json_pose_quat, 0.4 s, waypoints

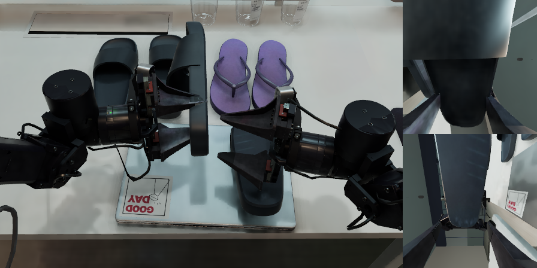R 233 -31 213, 24 97 -1, -2 -1 -100, 86. L 273 12 214, 15 -99 -1, 2 -1 100, 71. Camera -119 12 674, 62 -1 -79, 0 -100 1
{"right": {"position": [0.233, -0.031, 0.213], "rotation": [0.699, -0.705, 0.092, -0.076], "gripper": 0.086}, "left": {"position": [0.273, 0.012, 0.214], "rotation": [0.702, 0.708, 0.058, 0.045], "gripper": 0.071}}

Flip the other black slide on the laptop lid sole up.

{"right": {"position": [0.239, 0.006, 0.213], "rotation": [0.700, -0.703, 0.095, -0.080], "gripper": 0.088}, "left": {"rotation": [0.702, 0.708, 0.058, 0.046], "gripper": 0.030}}
